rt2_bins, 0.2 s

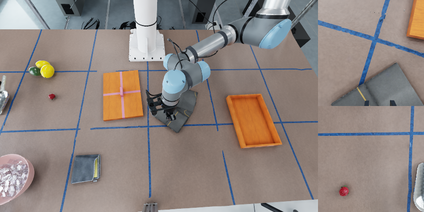R 438 -711 219, -5 12 -99, -2 -99 -12, 88. L 560 93 93, 0 0 -100, -96 -29 0, 33. Camera 848 4 825, -42 6 -91, 5 100 4

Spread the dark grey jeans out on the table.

0 128 128 128 128 128 128 0 130 137 125 128 128 185 161
